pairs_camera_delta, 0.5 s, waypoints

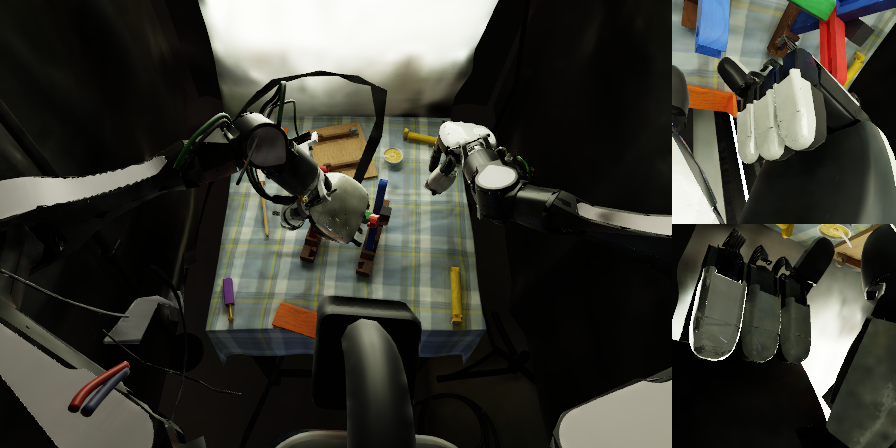R 186 -94 837, -72 16 67, -26 84 -48, 23, tips 45 97 67, 46 48 72, 24 75 6, 38 73 -9, 50 73 -26. L -50 7 737, -43 64 64, 90 30 30, 26, tips 38 -98 72, 39 -46 74, 23 -73 11, 38 -73 -4, 48 -73 -18. Camera 755, 1 -50 -86

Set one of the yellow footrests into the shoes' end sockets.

R: position x=+64 y=-110 z=+100 rotation rx=-8.1 ry=+27.3 rz=-15.0 grip=+6 thumb thumb_x=+0 thumb_y=-1 thumb_z=+0 index index_x=+0 index_y=+1 index_z=+0 | L: position x=+1 y=-2 z=-1 rotation rx=+0.2 ry=+0.3 rz=-0.1 grip=+6 thumb thumb_x=+0 thumb_y=+0 thumb_z=+0 middle middle_x=+0 middle_y=+0 middle_z=+0
